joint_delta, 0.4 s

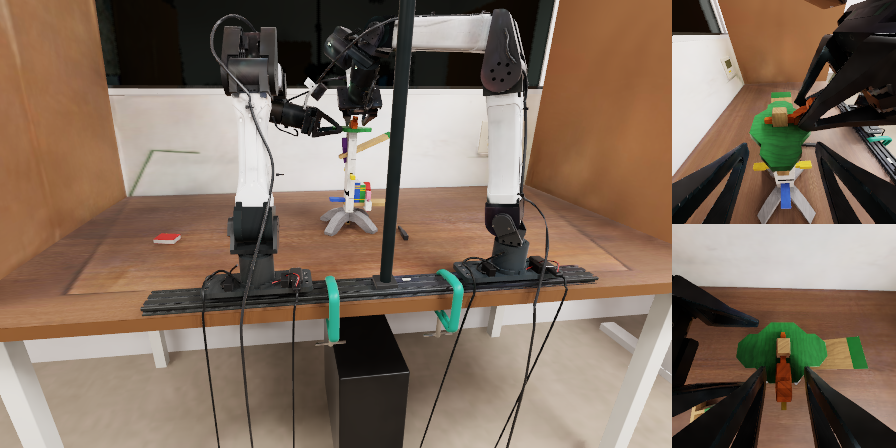R joints 51 99 103 -62 34 39, 339 12 300, 71 0 -71, 2 -100 3, 40. L joints -5 107 93 -60 75 75, 369 59 283, 1 -97 -25, -100 0 -2, 70. Camera -597 174 378, 93 -11 -36, -12 -99 0

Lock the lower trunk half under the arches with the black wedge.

R520485535465505516501 L537526548380483573501
